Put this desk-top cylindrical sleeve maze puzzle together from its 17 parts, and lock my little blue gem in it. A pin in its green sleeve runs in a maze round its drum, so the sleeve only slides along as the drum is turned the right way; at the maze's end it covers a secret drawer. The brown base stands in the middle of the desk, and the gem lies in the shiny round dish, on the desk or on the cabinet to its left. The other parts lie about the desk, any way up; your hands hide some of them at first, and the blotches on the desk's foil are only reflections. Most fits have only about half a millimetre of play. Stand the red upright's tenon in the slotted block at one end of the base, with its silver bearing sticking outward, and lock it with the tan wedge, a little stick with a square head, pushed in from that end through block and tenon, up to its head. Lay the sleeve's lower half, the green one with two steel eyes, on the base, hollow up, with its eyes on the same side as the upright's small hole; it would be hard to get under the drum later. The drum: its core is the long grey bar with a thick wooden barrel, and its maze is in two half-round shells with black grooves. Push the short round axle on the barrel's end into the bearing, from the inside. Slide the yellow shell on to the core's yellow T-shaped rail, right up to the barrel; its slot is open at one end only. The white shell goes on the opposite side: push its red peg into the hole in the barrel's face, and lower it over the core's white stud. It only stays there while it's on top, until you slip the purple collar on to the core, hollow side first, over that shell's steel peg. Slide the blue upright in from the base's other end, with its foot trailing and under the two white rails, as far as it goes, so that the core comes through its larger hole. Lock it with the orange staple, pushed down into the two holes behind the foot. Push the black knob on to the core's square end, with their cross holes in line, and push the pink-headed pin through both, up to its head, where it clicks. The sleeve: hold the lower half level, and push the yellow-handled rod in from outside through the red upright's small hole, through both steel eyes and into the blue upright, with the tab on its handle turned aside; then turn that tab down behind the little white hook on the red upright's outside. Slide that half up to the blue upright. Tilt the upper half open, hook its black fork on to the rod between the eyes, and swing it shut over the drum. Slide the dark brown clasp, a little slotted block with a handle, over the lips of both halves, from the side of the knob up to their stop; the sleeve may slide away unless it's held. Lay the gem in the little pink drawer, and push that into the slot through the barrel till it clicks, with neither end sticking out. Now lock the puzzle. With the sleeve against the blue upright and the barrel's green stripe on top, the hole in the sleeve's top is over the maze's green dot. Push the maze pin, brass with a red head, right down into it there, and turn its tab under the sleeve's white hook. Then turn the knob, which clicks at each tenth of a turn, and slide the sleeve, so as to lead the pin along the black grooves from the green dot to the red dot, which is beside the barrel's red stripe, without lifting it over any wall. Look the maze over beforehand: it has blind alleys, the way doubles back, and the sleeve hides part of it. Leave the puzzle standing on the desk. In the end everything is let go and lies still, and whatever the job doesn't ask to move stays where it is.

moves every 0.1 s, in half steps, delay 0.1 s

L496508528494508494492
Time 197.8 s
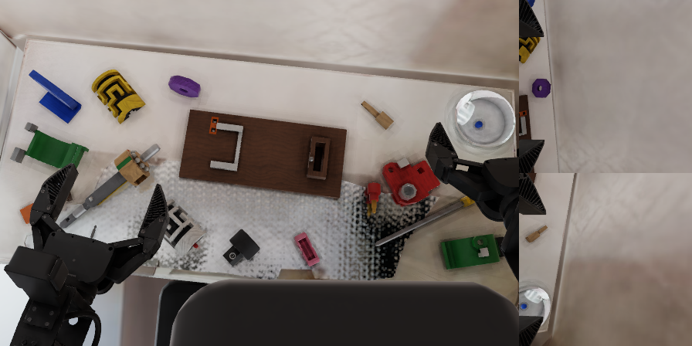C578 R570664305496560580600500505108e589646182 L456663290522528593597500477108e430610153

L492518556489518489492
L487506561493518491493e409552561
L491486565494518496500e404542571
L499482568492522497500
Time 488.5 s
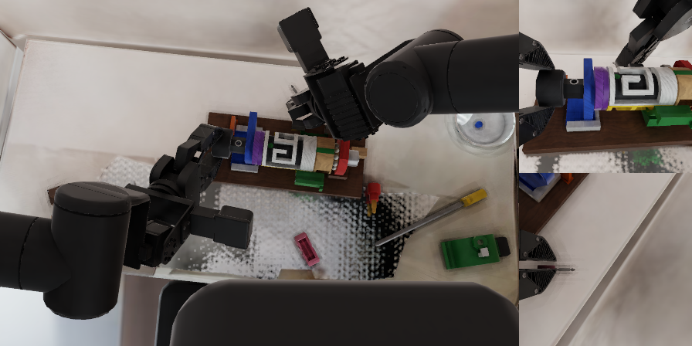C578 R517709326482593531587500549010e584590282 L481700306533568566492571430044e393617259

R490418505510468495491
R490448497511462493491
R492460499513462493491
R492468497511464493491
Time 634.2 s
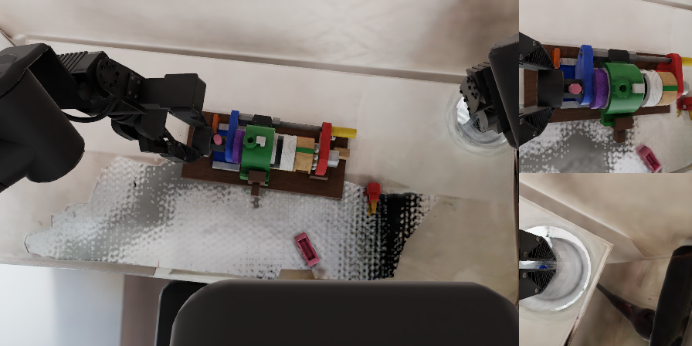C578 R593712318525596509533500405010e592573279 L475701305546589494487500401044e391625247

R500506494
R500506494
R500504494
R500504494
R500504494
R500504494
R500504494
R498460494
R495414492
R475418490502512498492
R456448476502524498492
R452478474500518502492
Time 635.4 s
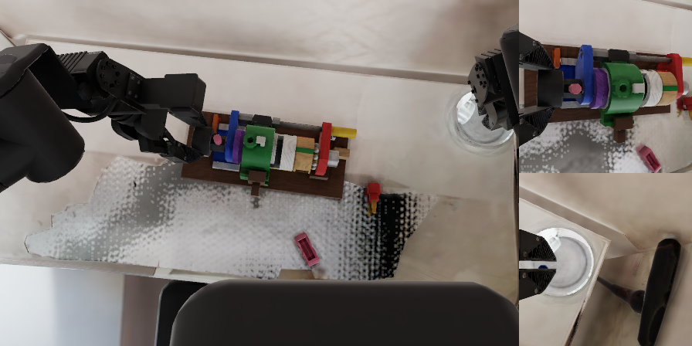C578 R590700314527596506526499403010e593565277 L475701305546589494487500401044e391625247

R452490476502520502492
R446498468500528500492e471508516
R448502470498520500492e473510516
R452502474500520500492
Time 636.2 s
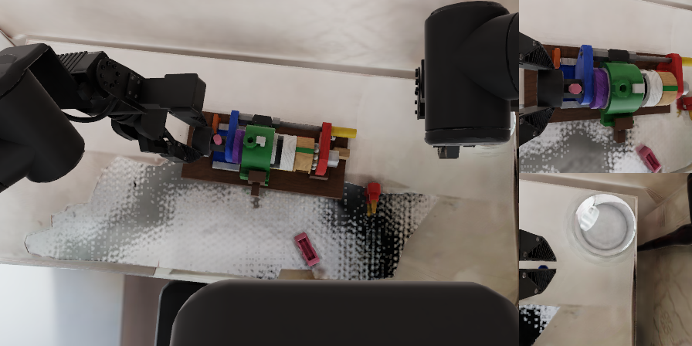C578 R572698301527596497491499400010e586569281 L475701305546589494487500401044e391625247

R450504472498522500492
R450504474500520500492
R447504464500528500492
R454504472500522502492
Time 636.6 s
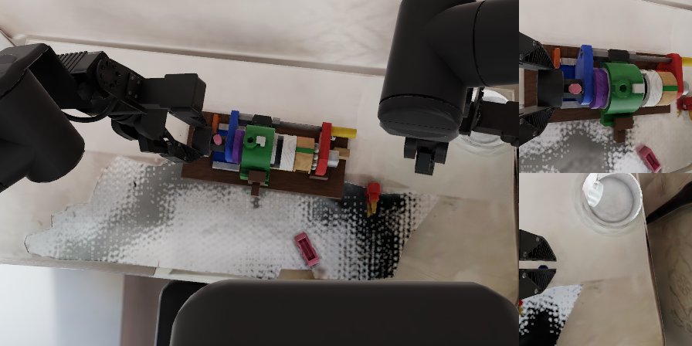C578 R562698294527596491473498404010e583574283 L475701305546589494487500401044e391625247

R454504472500522500492
R447502464498528500492
R454504472498522500492
R458504475500522500492
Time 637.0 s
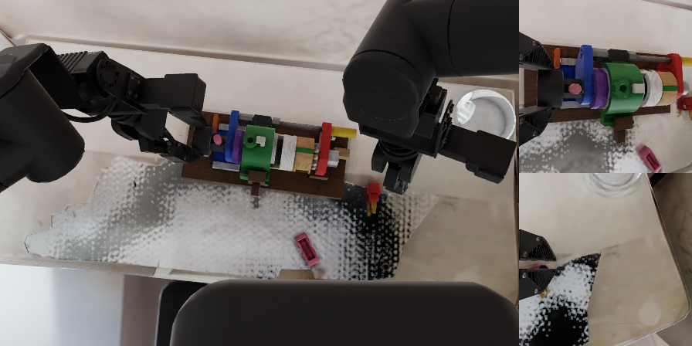C578 R552698287524596485456497410010e579577284 L475701305546589494487500401044e391625247

R449504464500528500492e492518503
R462504471500522500492e498520502
R456506470500524500492
R447504464500530500492
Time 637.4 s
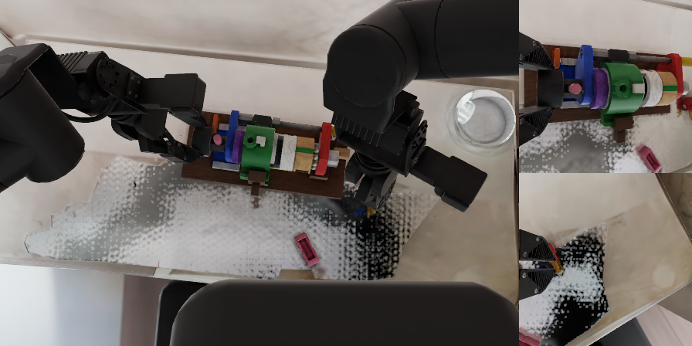C578 R543698280521596481441497419010e577579285 L475701305546589494487500401044e391625247

R462504471498522500492
R464504469498522498492
R451504462500528498492e506524498
R461504465500520500492e512530497
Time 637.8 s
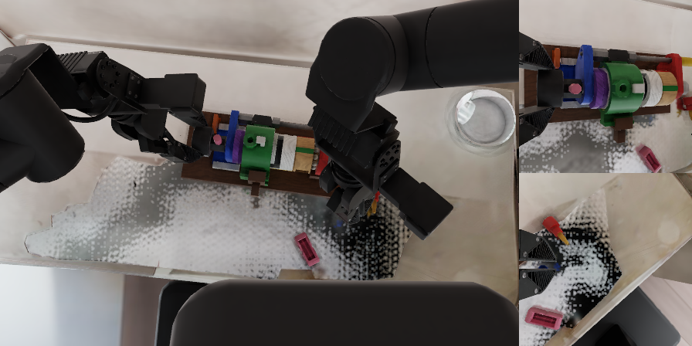C578 R533698274517596478426498433010e576580285 L475701305546589494487500401044e391625247

R457504462498522502492
R451502464498526500492
R457502464498522500492
R468510471498516500492e508532497
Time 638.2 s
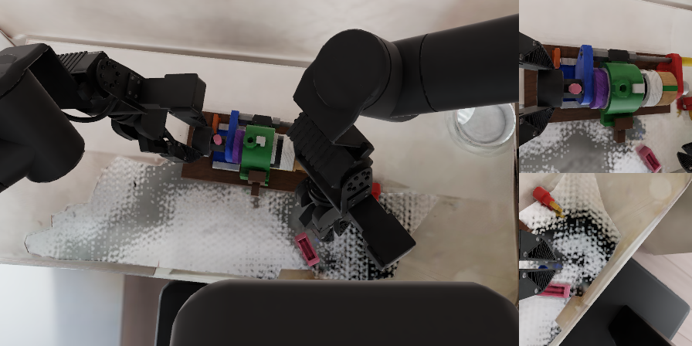C578 R524698267513596474416497446010e577585285 L475701305546589494487500401044e391625247

R474516478498514500492e510540495
R476518478498512502492
R487510487498506500492
R496512494
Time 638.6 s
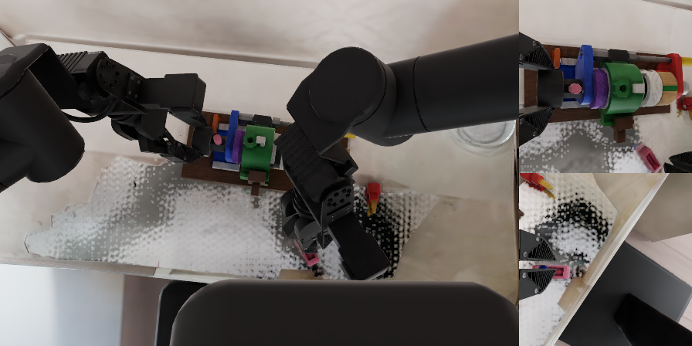C578 R519701264511596473411497454010e578590284 L475701305546589494487500401044e391625247

R498518500e504528494
R500520498e509532493
R498516496
R498514498
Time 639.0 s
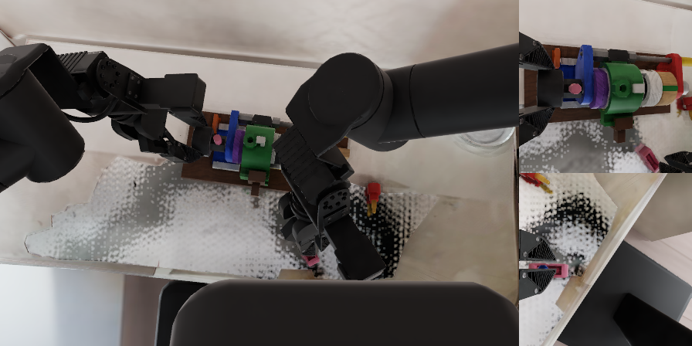C578 R519704263511595472411497454010e579594284 L475701305546589494487500401044e391625247

R498516500
R498516498
R500510498e506518494
R502504498e508514495
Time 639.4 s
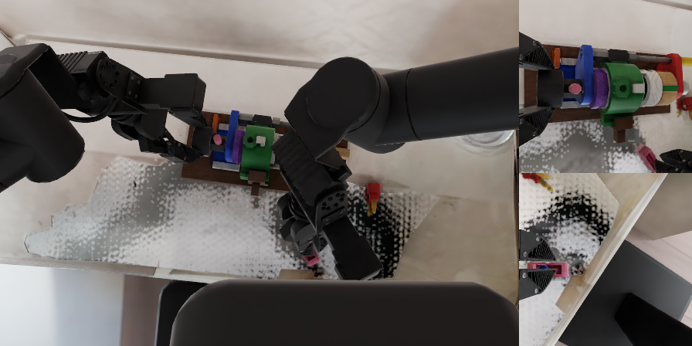C578 R519706263511596472411497454010e578596283 L475701305546589494487500401044e391625247

hold
hold
hold
R500508500
R500512498502500498492
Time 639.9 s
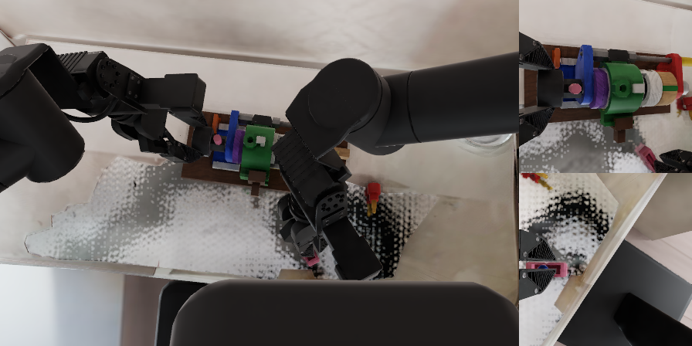C578 R519706263511595472411497454010e579598283 L475701305546589494487500401044e391625247

R500510498
R500510494
R498512494500500496492e500524494
R498510496e503526492
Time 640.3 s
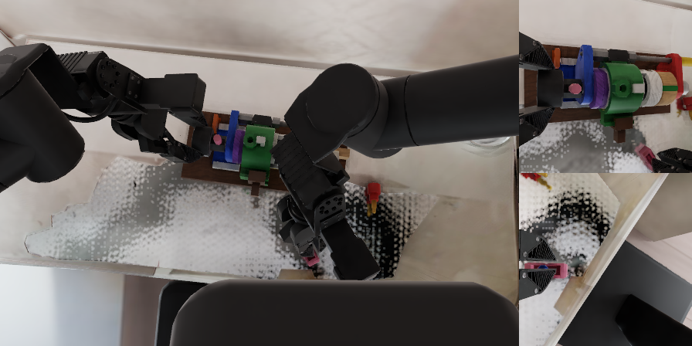C578 R519709263513596474411500454010e579599282 L475701305546589494487500401044e391625247

R494506496
hold
hold
hold
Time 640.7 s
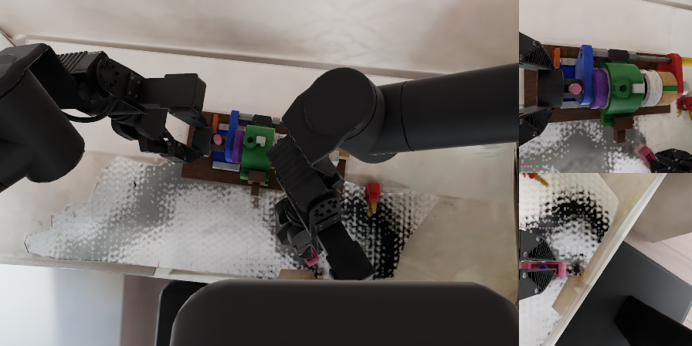C578 R519709262513595473411499454010e579602282 L475701305546589494487500401044e391625247

R500500500500500500530
R500500500500500500530
R500502500500500500524
R500500500500500500509
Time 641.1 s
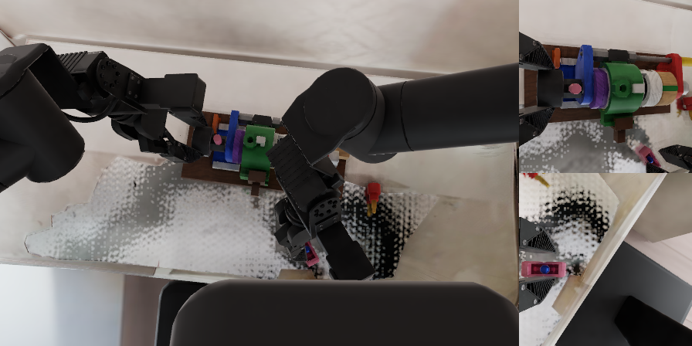C578 R519709262513595473411499454033e579602282 L475701305546589494487500401044e391625247

hold
hold
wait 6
R504506494502500500500
R507510491504502500500
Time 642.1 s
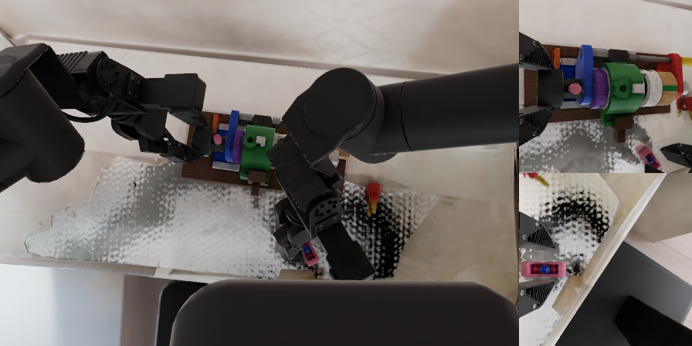C578 R519709262513596474411499454037e579602282 L475701305546589494487500401044e391625247

R507512487
R505508488
R505508490e513516491
R505510490502500500500e517518489
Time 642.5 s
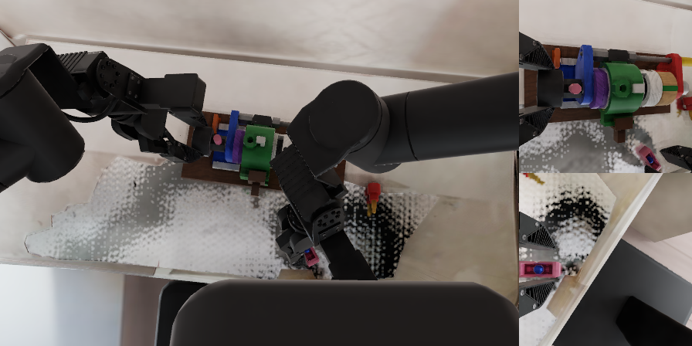C578 R520711261513596475411500455037e581604281 L475701305546589494487500401044e391625247

R503512486
R503510488502502502500
R503506492
R502502494
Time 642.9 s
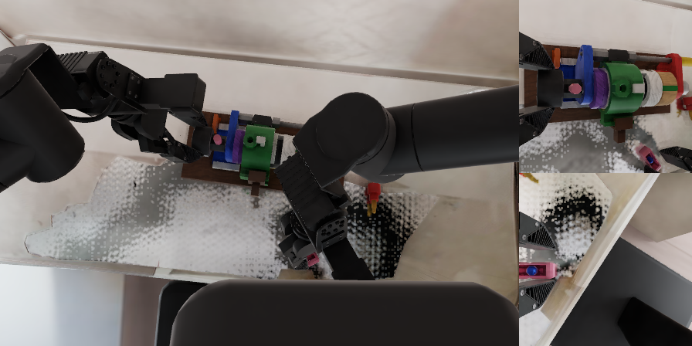C578 R520713259511597476410500456037e583606279 L475701305546589494487500401044e391625247

R500502498500500500463
R500502498500500500463
R500502498500500500473
R500502498500500500482
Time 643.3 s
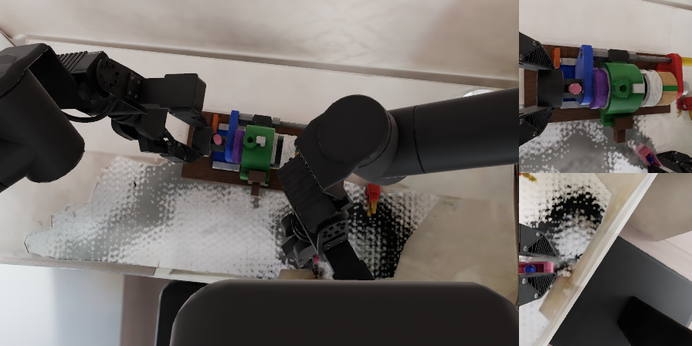C578 R520712259511597477410500456019e584605279 L475701305546589494487500401044e391625247

R500502498500500500482
R500502498500500500482
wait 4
R500458502
R500416504
R488418529502514502490
R484442545502526500490
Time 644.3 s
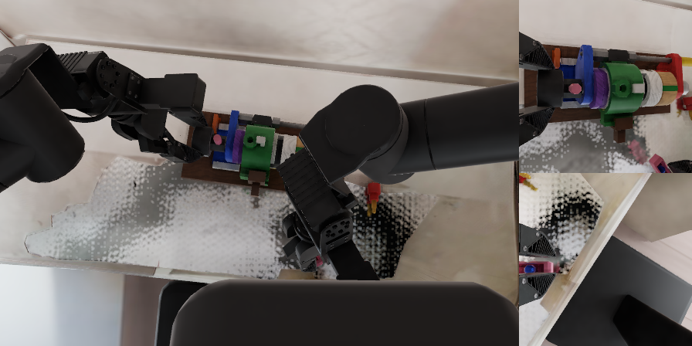C578 R520703259511596475409500458019e586602280 L475701305546589494487500401044e391625247

R486470549502534500490
R484486551502536502490
R486496549502536500490e510488499
R486498545500534500490e506488500
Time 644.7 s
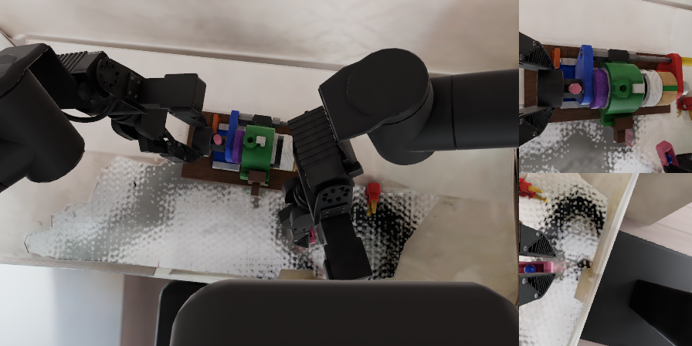C578 R517698267505596473402499480019e590598279 L475701305546589494487500401044e391625247

R494496530502520500490
R496498528502518500490
R492496527500520500490
R492496529500522500490
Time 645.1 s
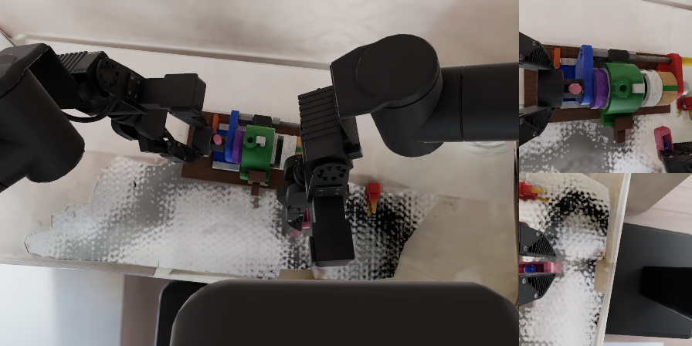C578 R515698273501596473400500497019e591597279 L475701305546589494487500401044e391625247

R492498519500514500490
R495500514500510502490
R495504514500510502490
R497506516500510500490
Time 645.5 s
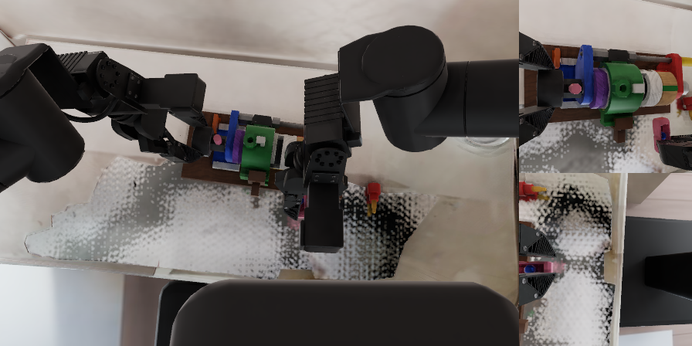C578 R514698276498596473400499507019e592598278 L475701305546589494487500401044e391625247

R495506516500508500490
R495504516500508500490
R493502509500506500490
R496500506
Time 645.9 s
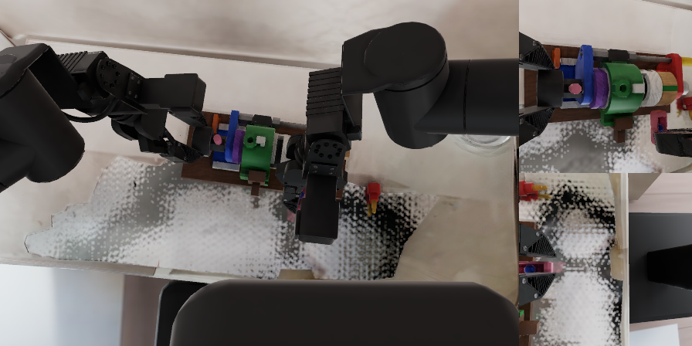C578 R514699279496596473401500512019e592598278 L475701305546589494487500401044e391625247

R496498502
R496498504
R496498502
R496498502
R496498502
R496498502
R496498502
R496498502
R496498502
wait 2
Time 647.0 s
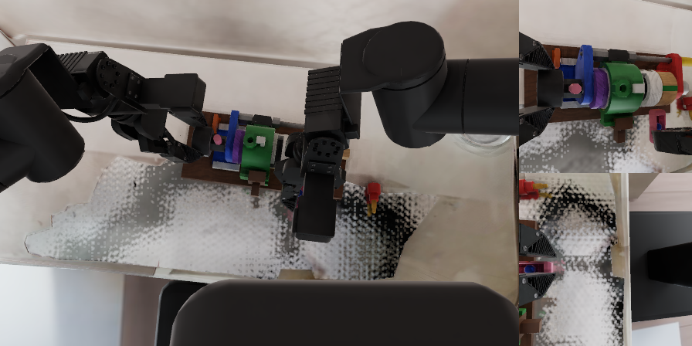C578 R513699279496596473401500513019e591599278 L475701305546589494487500401044e391625247

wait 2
R502500502502502500490
R502500504504502500490
R502500504
R504500506
R505500512
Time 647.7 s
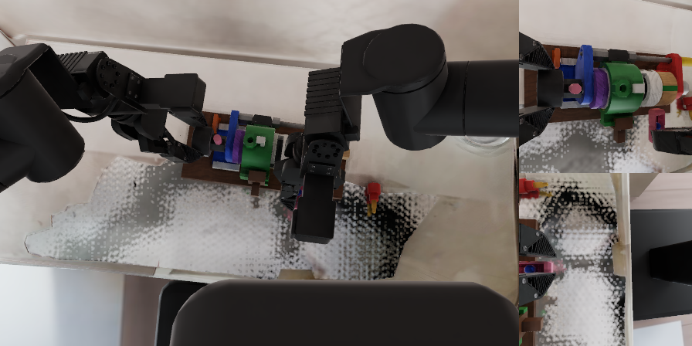C578 R513699280496597475401499514019e592599278 L475701305546589494487500401044e391625247

R505500516
R503500518
R503498518
R504498522
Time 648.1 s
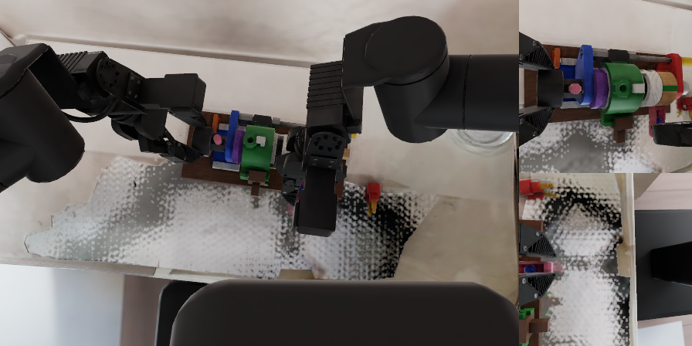C578 R514699282496596474401499514019e591599278 L475701305546589494487500401044e391625247

R504500528
R504500528
R503500532504504498490
R505500535504504498490
